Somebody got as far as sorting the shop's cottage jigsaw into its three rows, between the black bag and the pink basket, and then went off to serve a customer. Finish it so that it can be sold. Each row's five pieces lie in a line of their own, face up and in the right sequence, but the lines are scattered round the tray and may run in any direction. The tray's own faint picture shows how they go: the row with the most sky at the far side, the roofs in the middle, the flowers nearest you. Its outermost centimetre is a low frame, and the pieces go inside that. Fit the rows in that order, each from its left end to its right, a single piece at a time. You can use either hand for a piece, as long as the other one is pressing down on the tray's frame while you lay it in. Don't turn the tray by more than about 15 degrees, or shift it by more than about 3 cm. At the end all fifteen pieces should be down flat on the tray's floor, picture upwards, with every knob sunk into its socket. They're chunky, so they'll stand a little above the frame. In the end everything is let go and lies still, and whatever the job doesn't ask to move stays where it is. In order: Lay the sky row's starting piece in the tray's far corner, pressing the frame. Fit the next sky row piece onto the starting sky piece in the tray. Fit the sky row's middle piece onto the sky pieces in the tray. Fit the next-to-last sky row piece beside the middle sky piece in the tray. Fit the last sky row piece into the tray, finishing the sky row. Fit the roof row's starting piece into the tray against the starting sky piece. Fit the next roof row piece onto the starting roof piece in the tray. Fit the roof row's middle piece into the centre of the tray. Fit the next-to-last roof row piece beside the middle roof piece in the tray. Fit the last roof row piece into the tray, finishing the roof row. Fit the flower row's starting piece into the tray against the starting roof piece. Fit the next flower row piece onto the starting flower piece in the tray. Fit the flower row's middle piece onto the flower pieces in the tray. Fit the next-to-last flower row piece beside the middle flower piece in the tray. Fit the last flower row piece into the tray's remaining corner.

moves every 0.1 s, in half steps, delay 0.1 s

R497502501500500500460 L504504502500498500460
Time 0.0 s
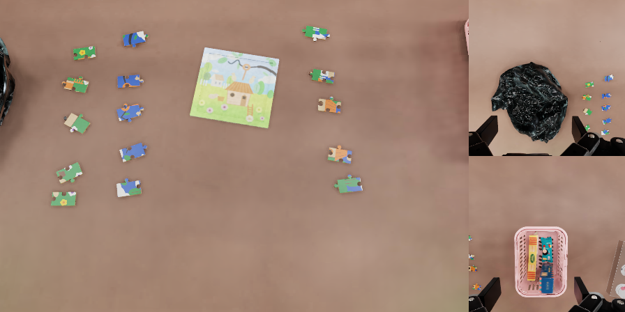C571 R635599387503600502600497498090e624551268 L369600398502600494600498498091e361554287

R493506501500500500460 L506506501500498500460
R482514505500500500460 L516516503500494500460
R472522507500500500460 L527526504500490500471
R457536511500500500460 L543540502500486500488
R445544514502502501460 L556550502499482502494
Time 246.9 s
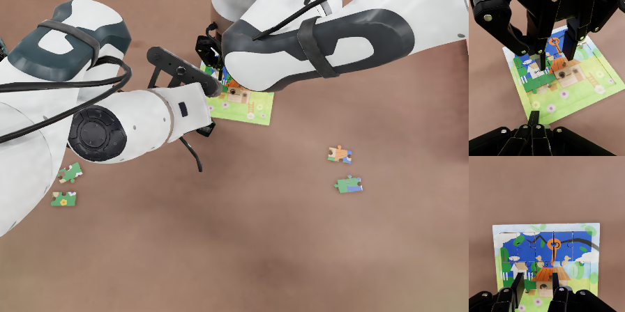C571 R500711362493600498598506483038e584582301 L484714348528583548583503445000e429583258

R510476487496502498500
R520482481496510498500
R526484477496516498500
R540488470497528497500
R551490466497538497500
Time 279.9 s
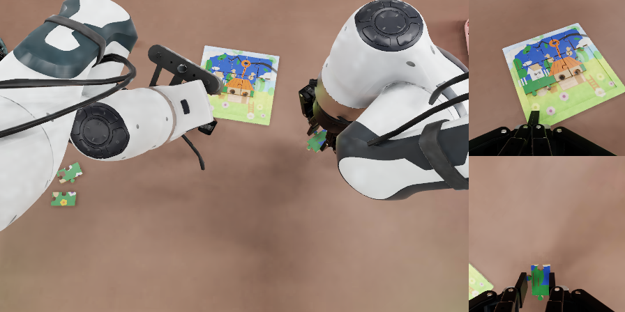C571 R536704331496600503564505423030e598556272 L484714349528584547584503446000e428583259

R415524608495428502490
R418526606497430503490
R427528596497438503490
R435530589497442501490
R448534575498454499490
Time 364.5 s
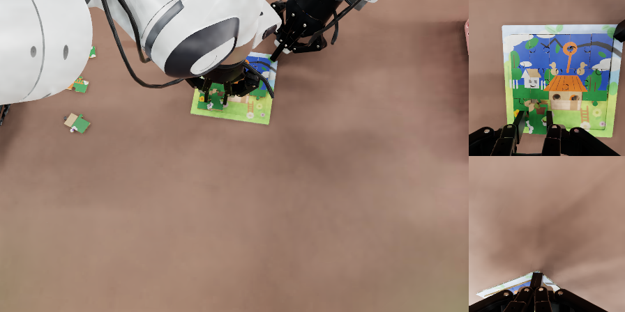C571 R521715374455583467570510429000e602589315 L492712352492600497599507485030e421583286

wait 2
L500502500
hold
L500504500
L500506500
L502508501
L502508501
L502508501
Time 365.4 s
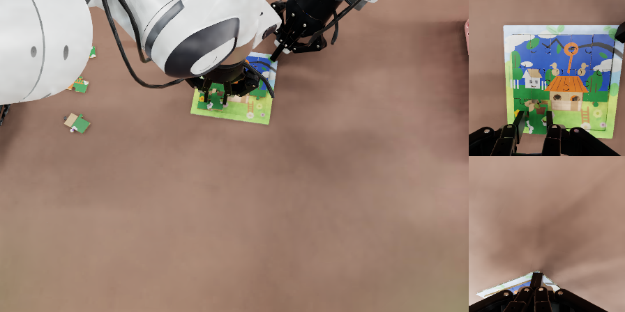C571 R521715374455583467570510429000e602589315 L492712352492600497599508485030e421583286

L502508501
L504506502
L504504502
L504502502
L504502502
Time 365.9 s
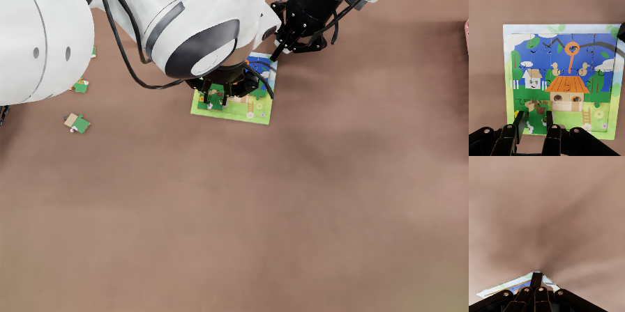C571 R521715374455583467570510429000e602589315 L492713352492600497599508485030e421584286

L504502502
L504502502
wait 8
L500502500
hold
L500504500
L502504501
L502504501
L502504501
L504504502
L504504502
L504504502
L504504502
L504504502
L502504501
hold
hold
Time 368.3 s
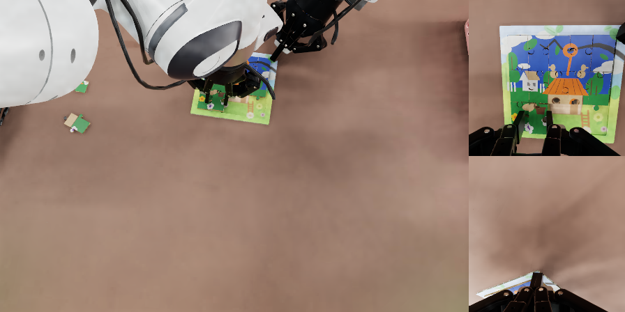C571 R521715374455583467570510429000e602589315 L493714352491600498599508485030e422585287

hold
hold
hold
L500498500498500499514
L500498500498500499509
L500498500498500499509
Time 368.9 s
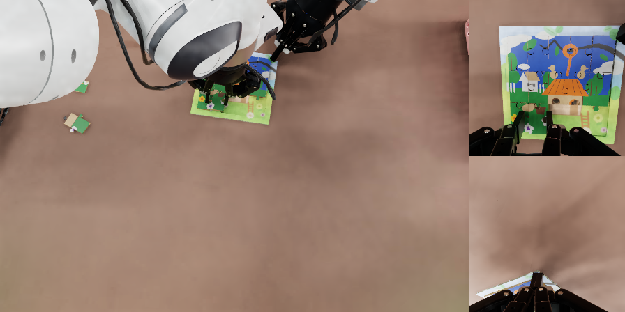C571 R521715374455583467570510429000e602589315 L493714353491600498599508485035e422585287

hold
hold
hold
hold
hold
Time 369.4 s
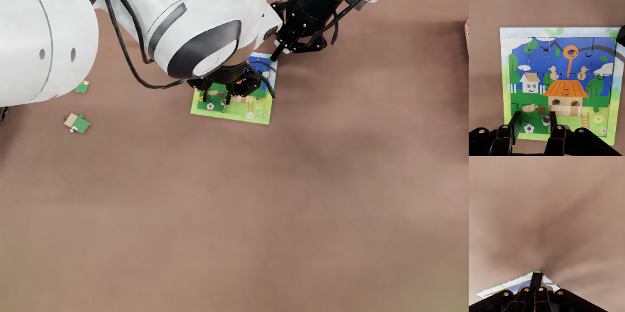C571 R521715374455583467570510429000e602589315 L493714353492600498599508485039e422585287

L500500496
L500500496
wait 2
L499492497498502499511
L499486497498502499511
L499476497498502499510
L497466497
L495460496
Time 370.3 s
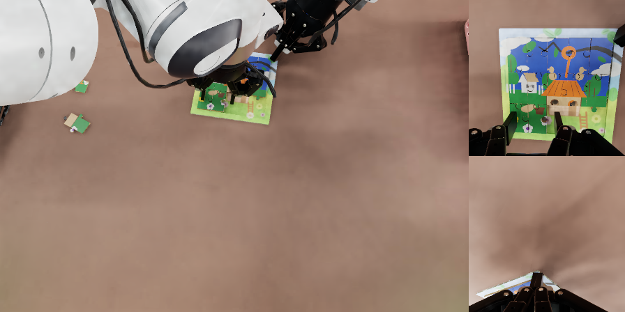C571 R521715374455583467570510429000e602589315 L493713353492600498599507485050e421585287

L494458495
L487460494500498500500
L481462493499496502500
L463470490499488502500
L446474488501478503500
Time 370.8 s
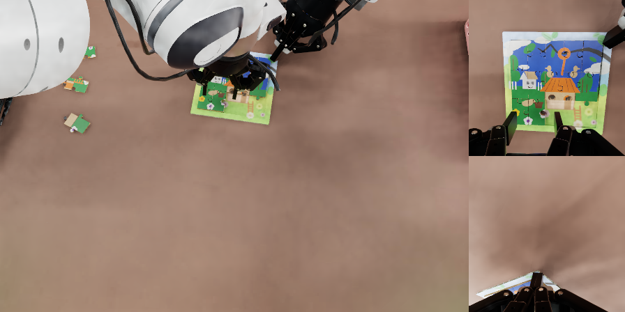C571 R521715374455583467570510429000e602589315 L494708353493600497599507486050e420582286

L421480481502466501500
L403484475502456501500
L385486467503444499500
L373488461503436499500
L358490454503430497500
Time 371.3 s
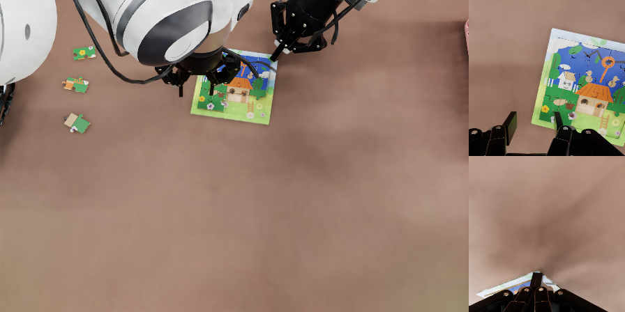C571 R521715374455583467570510429000e602589315 L481707353492600496599508510050e415576285

L351490451505426498500
L345492449505422498500
L344492446503422497500
L353494446504424495500
L361496447504426495500
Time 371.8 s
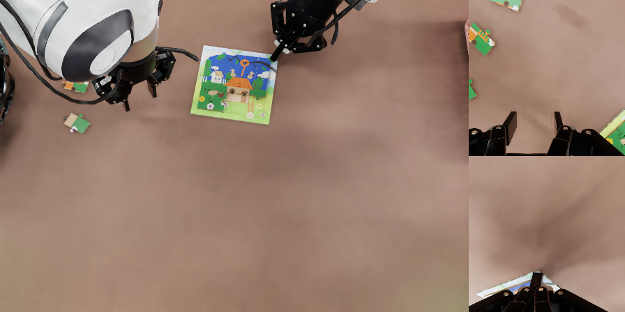C571 R521715374455583467570510429000e602589315 L455709349494600495583508555050e405566280

L378500450504434495500
L390502452503440495500
L414506458503450495500e445468486
L431508464503458495500
L454508470503470495500
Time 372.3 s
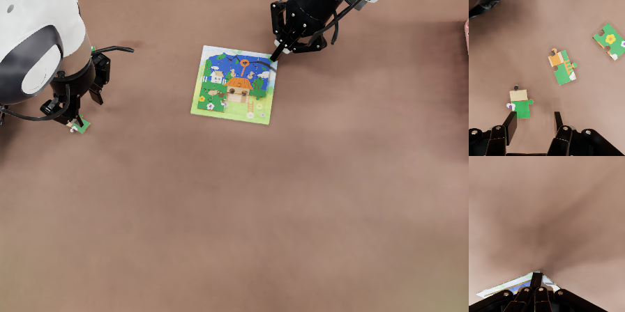C571 R521715374455583467570510429000e602589315 L433712344496600495556507582050e397559278

L469506477503478495500
L482500481502486496500
L491494485502492496500
L497492488500494496500
L499490488501496494500
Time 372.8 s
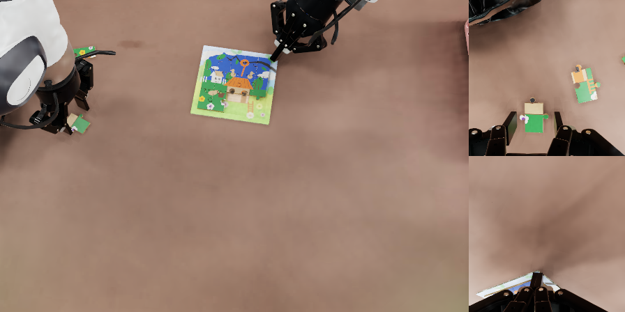C571 R521715374455583467570510429000e602589315 L428714342496600495548506587050e395559278

L499490488501496494500
L499490488
L499492488
L499492488
L497492488
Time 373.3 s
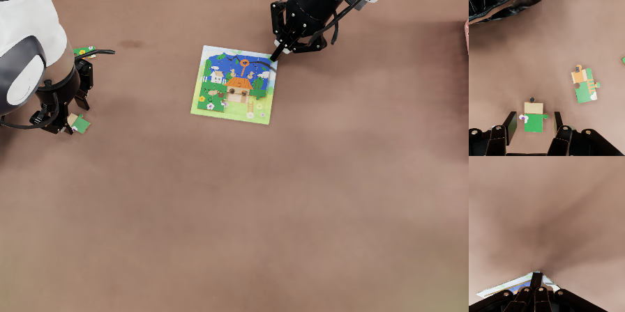C571 R521715374455583467570510429000e602589315 L428714342497600495547506588050e395559278

L496490489
L498490490
L498490490
L498492490
L498492490
L498492490
L497498492501502498500
L498504495
L498504495501504498500
L497508497
L495512497
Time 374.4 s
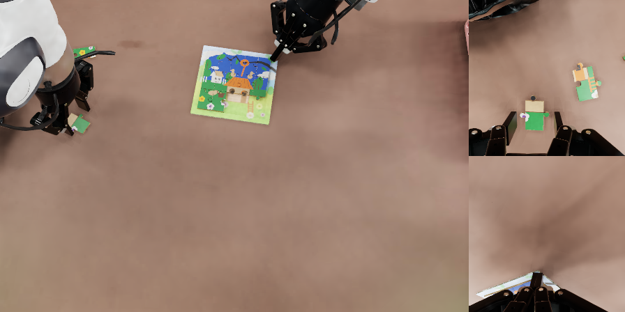C571 R521715374455583467570510429000e602589315 L429714341498600495547505588050e395559278

L495512497
L494514499
L494514499
L494512499
L493512501
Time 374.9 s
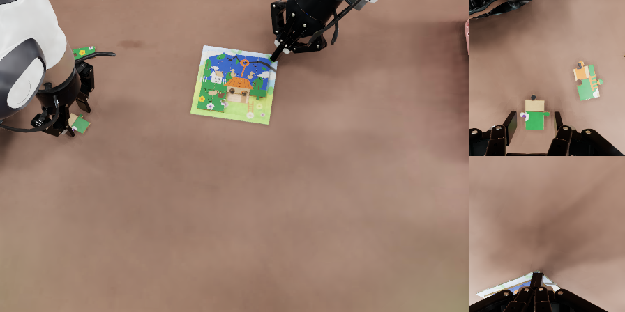C571 R521715374455583467570510429000e602589315 L429714341498600495547505588050e395559278

L493510501
L493508501
L493508501
L493508501
L494508499
L496508500
L496508500
L496506500
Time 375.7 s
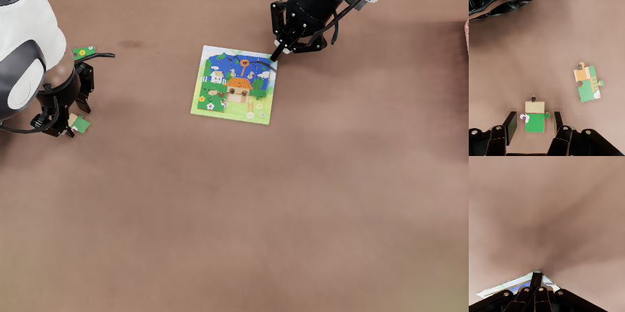C571 R521715374455583467570510429000e602589315 L429715341498600495548505588050e396559278

L496506500
L496506500
L496506500
L496506500
L496506500
L498504499
hold
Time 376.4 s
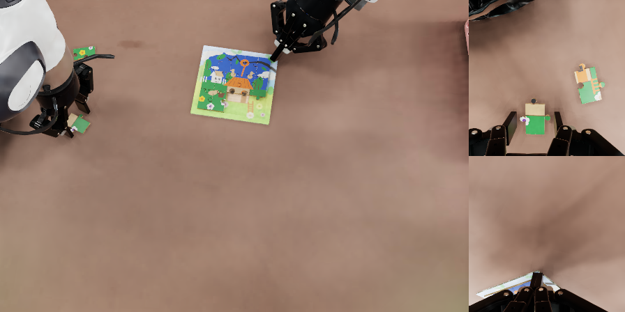C571 R521715374455583467570510429000e602589315 L428716341498600496548505588050e396559279

hold
hold
hold
L500498500500500500480
L500498500500500500480
L500498500500500500481
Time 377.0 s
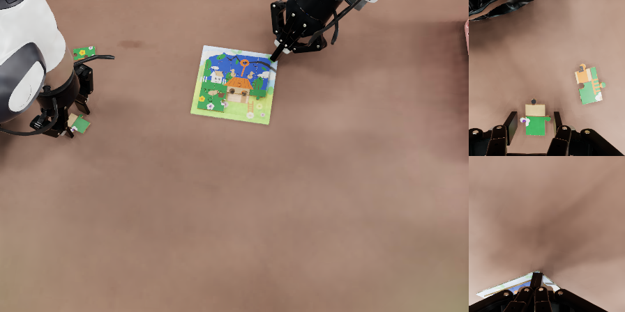C571 R521715374455583467570510429000e602589315 L428716341498600496548505587043e396559279

L500498500500500500493
L500498500500500500493
L500498500500500500493
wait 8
L500496500
L500492500
L500486500
L500480500
L506468501500502500490
L512456499500506500490
L528454497497514501490
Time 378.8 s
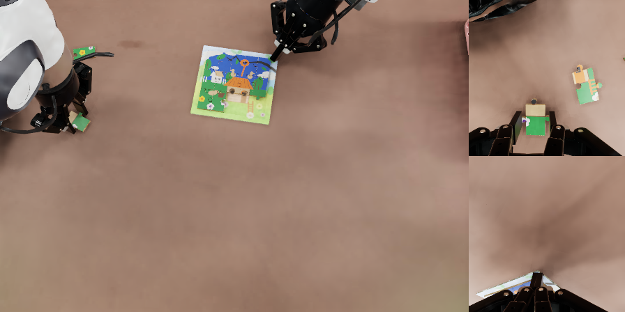C571 R521715374455583467570510429000e602589315 L428715342499600496549504587038e395559278

L543454498497520501490
L566462504497532501490
L582472509498542504490
L604482513498554504490
L620490518499562506490
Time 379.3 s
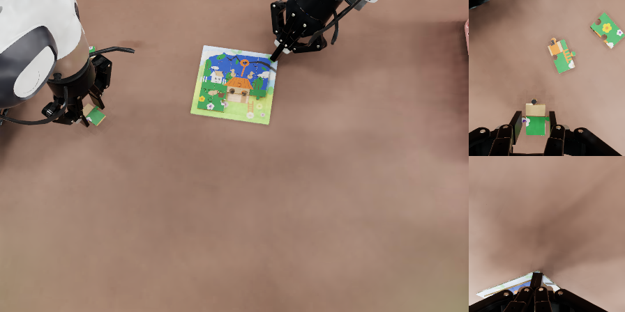C571 R521715374455583467570510429000e602589315 L439707342500600495563503578038e394558276

L633502526501570507490
L643512533500574509490
L649518535499576511490
L649522540501578512490
L644526542502574510490
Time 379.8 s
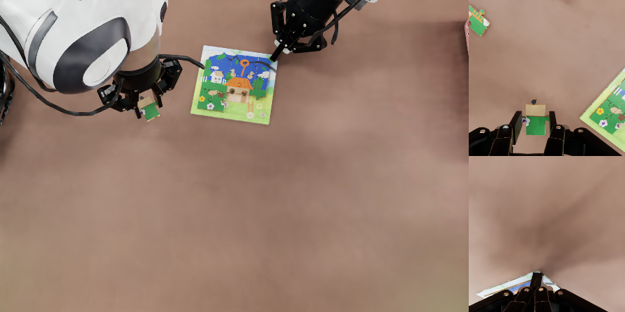C571 R521715374455583467570510429000e602589315 L466704343499600495590503543038e404564278

L637530543500572509490
L620532540500564509490
L608534539500558509490
L588536534501548507490e551582548
L573538529501540507490e542576543
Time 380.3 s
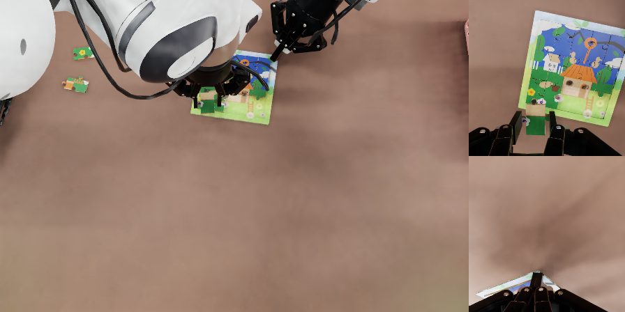C571 R521715374455583467570510429000e602589315 L490706347497600497600503501038e416576283

L550538525501528507490
L532536521499520506490
L514528517501512507490
L505520513501506507490
L499514511501504507490
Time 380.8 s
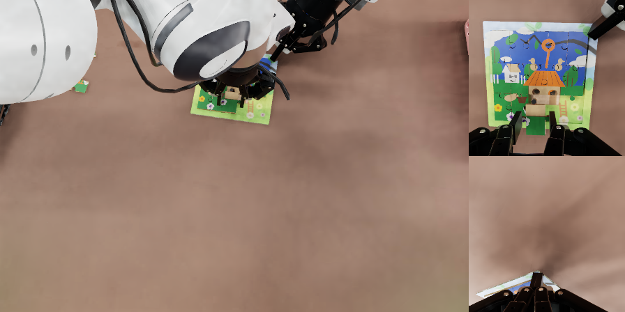C571 R521715374455583467570510429000e602589315 L499711350496600497599504487038e421584287

L497510507501504507490
L495508506501504507490
L495510506501502507490
L495510506499502506490
L495510506499502506490
L495510506501502507490
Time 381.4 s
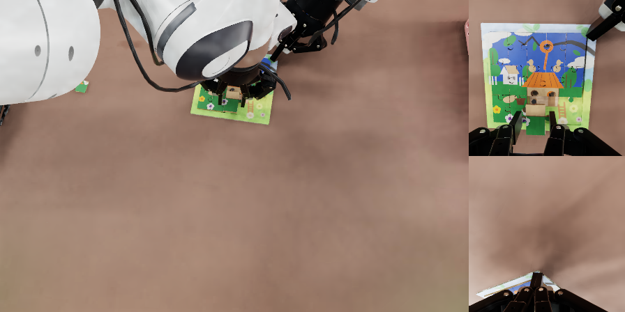C571 R521715374455583467570510429000e602589315 L500711350496600497599504486038e421585287

L495512506502502505490
L496512505502502505490
L496512505502502505490
L496512505502502505490
L496514505
L497516505
L497518505499502502490
L499516506
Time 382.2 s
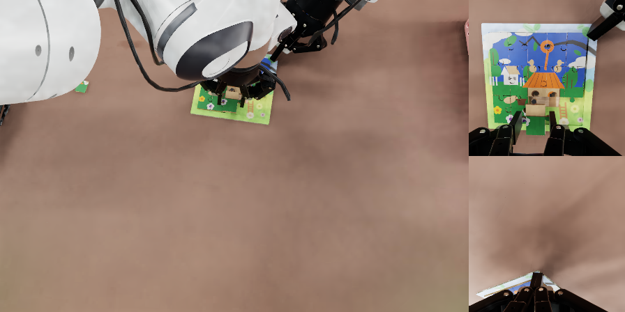C571 R521715374455583467570510429000e602589315 L499712350495600497599505485038e421585287

L500514509
L502514510
L503512508
L504512506
L504512506
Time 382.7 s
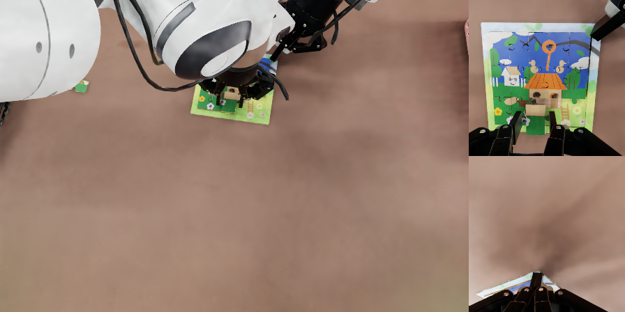C571 R521715374455583467570510429000e602589315 L499713350495600497599504486038e421585288

L504512506
L504510506
L503510508
L504506506
L502504505
L500502504
hold
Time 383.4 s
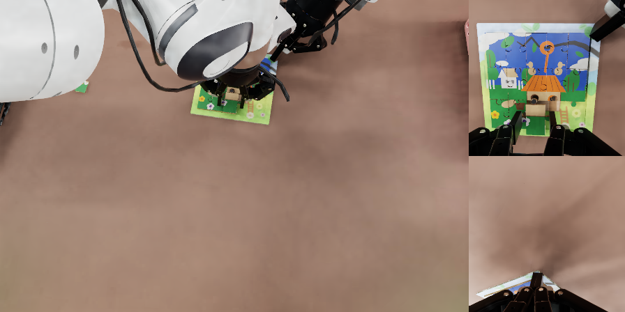C571 R521715374455583467570510429000e602589315 L499714351495600497599505485038e422587289

hold
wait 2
L501502503
L503504503
L503504503
L502504501
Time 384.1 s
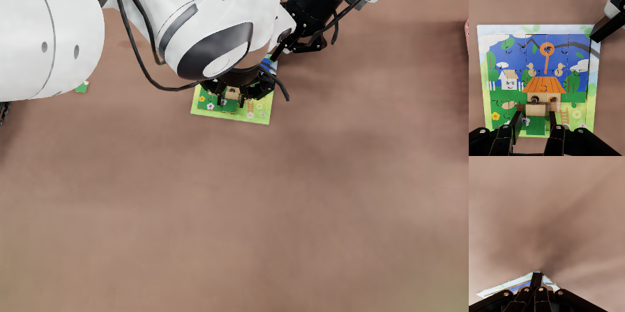C571 R521715374455583467570510429000e602589315 L499714351495600497599505485038e422587289

L502504501
L502504501
L502504501
L502504501
L502504501
L502504501
hold
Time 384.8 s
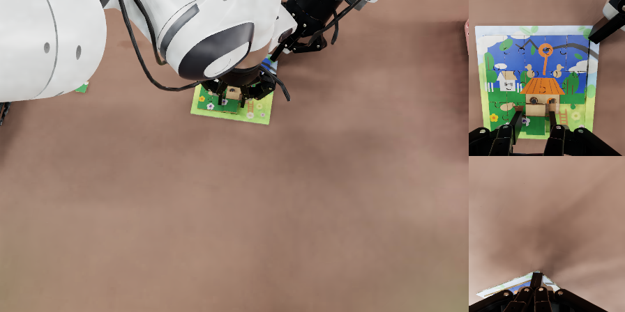C571 R521715374455583467570510429000e602589315 L500714351495600497599505485038e422587289

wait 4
L500496500
L500492500
L498488499
L498484499
L496482498
L496478498
L496476498
L496476498
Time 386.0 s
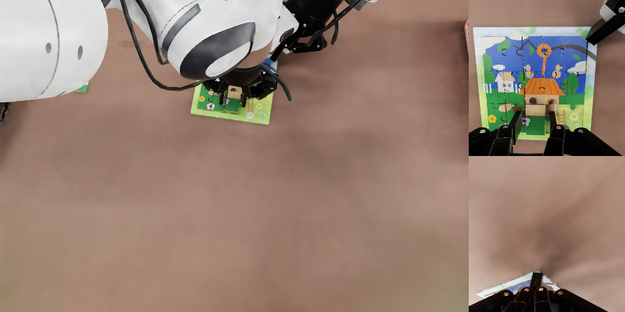C571 R521715374455583467570510429000e602589315 L500714352495600497599505484038e422588289

L495478497
L493480497
L493482497500498500490
L491484496
L489484495
L489486495
L489486495
L489486495
L489486495
L489486495
L489486495
L489488495
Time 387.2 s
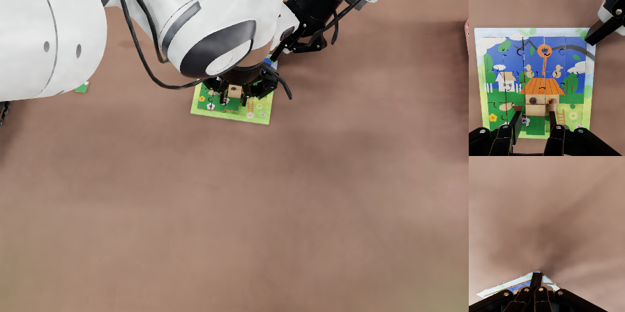C571 R521715374455583467570510429000e602589315 L500713352495600497599505484038e422587289

L490492493
L494498495
L497502497
L501506498
L501506498
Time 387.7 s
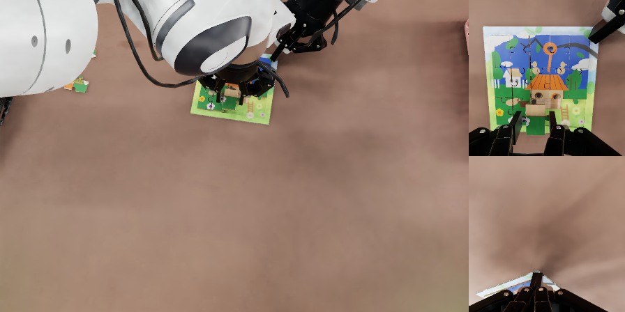C571 R521715374455583467570510429000e602589315 L499711351495600497599504485038e421585289

L503506499
L503506499
L504506500
L504506500
L504506500
L504504500
L504506500
L504508500
L506510501
L508514502
L508516502
L508516502502498501490
L510518502
L510518502
L512518503
L512518503
L512518503
L512518503
L512518503
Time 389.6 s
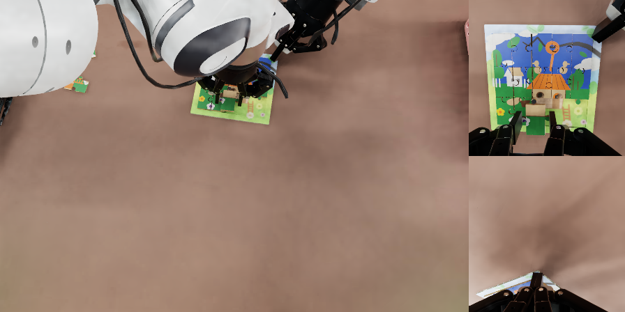C571 R521715374455583467570510429000e602589315 L498712351495600497599505486038e421585289

L512516503
L511510505
L509504504
L506498505
hold
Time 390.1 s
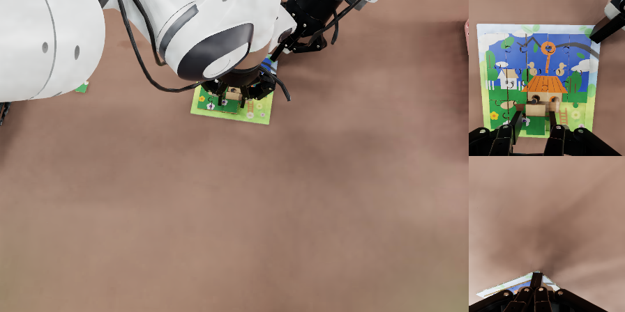C571 R521715374455583467570510429000e602589315 L500714351495600497599505486038e422587289

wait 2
L496498500
L496498500
L496498500
L496498500
L496498500
L496498500
L496498500
L497498501
L500500500
hold
L502500501
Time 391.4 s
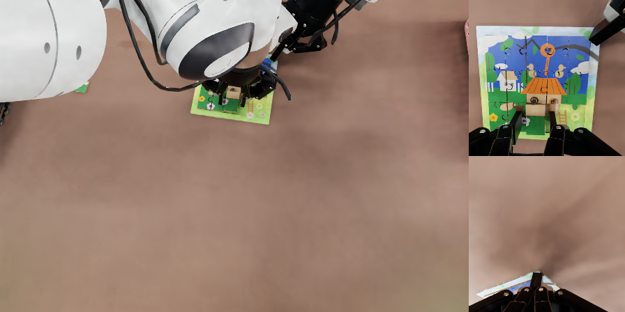C571 R521715374455583467570510429000e602589315 L500714352495600497599505486038e422587289

L502502501
hold
hold
L502504501
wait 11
L499500497
hold
hold
hold
hold
hold
hold
L498500499498500499514
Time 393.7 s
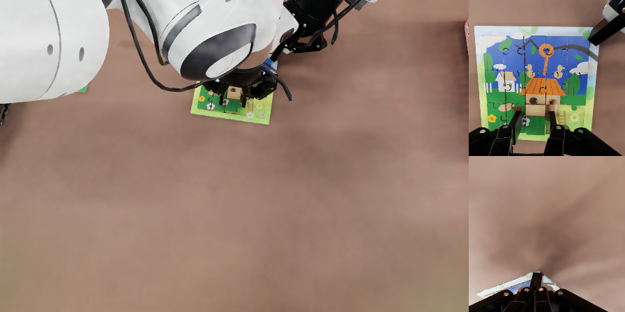C571 R521715374455583467570510429000e602589315 L500715352494600498599505486038e422588289

L500498500498500499509
L500498500498500499509
hold
hold
hold
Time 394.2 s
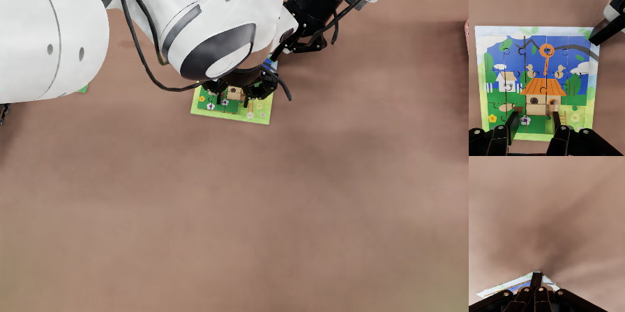C571 R521715374455583467570510429000e602589315 L500715352494600497599505486046e422588289

hold
L500492500
L500484500
L500474500
L501466498
L499462497
L497460497
L493464497499498497500
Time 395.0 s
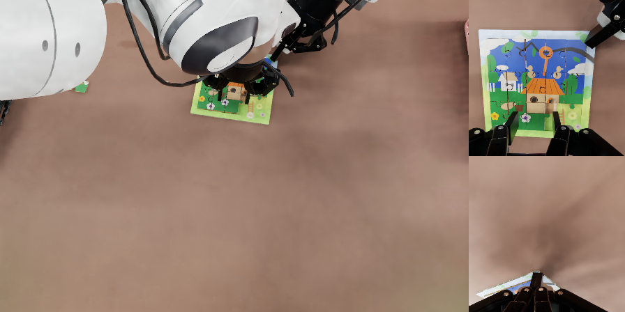C571 R521715374455583467570510429000e602589315 L501711352494600497599505486046e422587289

L488466497501496498500
L475474497500490500500
L460478495500482500500
L442484493500472500500
L428486493498464499500
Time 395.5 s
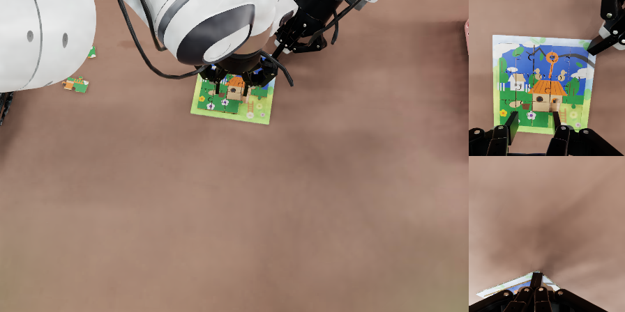C571 R521715374455583467570510429000e602589315 L498707354494600498599506491046e420584289

L412486495499454497500
L401488494499448497500
L388490495500440496500
L378490492500434496500
L369492493502428496500
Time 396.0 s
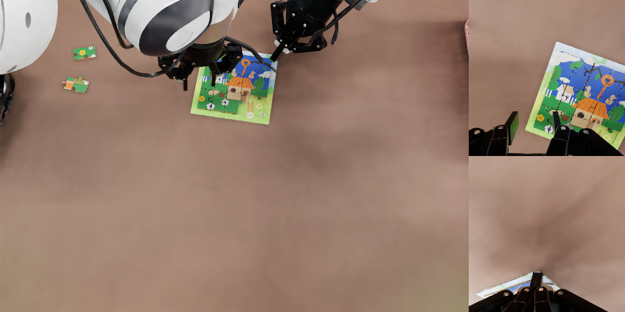C571 R521715374455583467570510429000e602589315 L482707357493600496597507522046e415577288

L365492491502424496500
L364494490502422496500
L364496488502422496500
L369498488502424496500
L375498489503426495500
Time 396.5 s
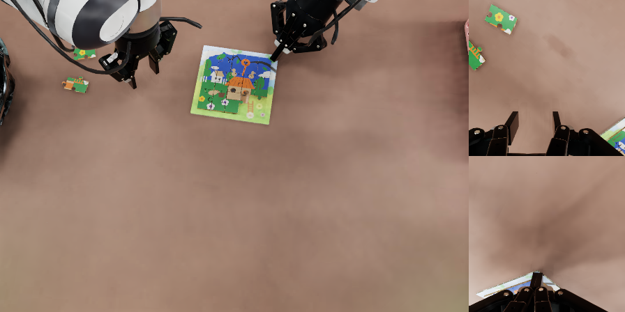C571 R521715374455583467570510429000e602589315 L456708361494600494576508565046e407569286

L386500489503430495500
L395502489503436495500
L411504488503444495500
L424506489503450495500
L441508490503458495500e465480504
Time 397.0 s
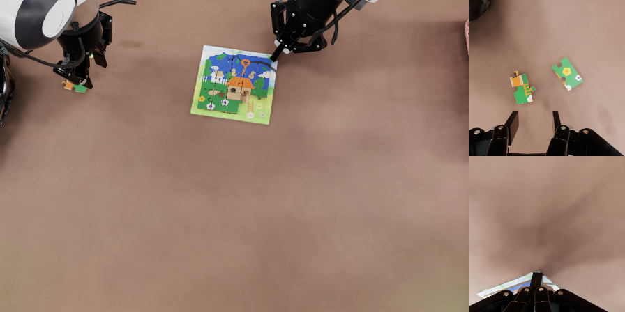C571 R521715374455583467570510429000e602589315 L435710362496600494542508590046e401565286

L451510491503466495500e469484505
L469508490501474494500
L484506488502482492500
L497502488502490492500
L504498486502494492500
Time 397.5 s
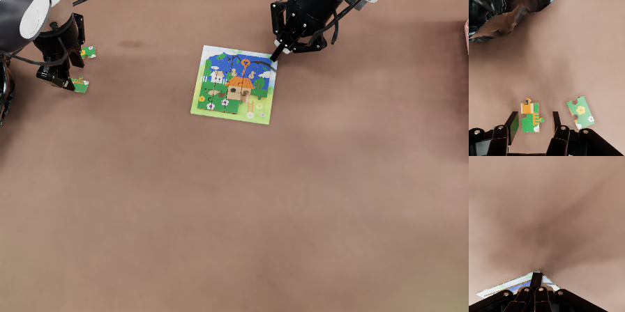C571 R521715374455583467570510429000e602589315 L425713363496600493526507596046e399565287

L507496485501496494500
L508496488503496495500
L506496487503496495500
L505494489503496495500
L505494489503496495500
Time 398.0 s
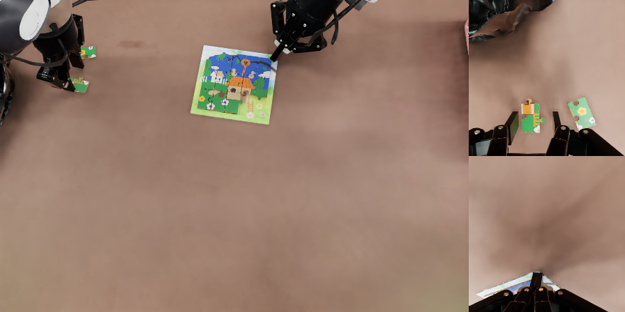C571 R521715374455583467570510429000e602589315 L425713363497600493525507597046e399565287

L505494489501496494500
L505494489501498494500
L505494489501498494500
L505494489501498494500
L505494489501498494500
L505494489501498494500
L503494488503498495500
L501494489
L500496491
